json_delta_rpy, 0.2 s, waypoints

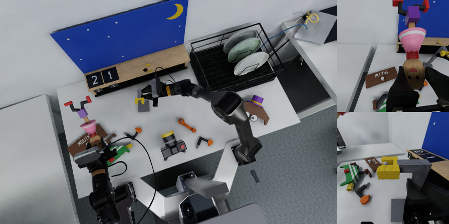R 410 88 132, 25 93 -26, 97 -26 1, 16. L 214 307 265, 89 4 -46, 5 -100 -1, 48. Camera 23 72 1080, 26 -8 -96, -32 -95 0

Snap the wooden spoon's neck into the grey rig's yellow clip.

{"right": {"position": {"x": 0.5, "y": 0.1, "z": 27.0}, "rotation": {"roll": 0.3, "pitch": -0.2, "yaw": -0.2}, "grip": 0.00}, "left": {"position": {"x": -2.9, "y": -14.6, "z": 10.1}, "rotation": {"roll": 4.8, "pitch": -1.7, "yaw": -5.8}, "grip": 0.03}}
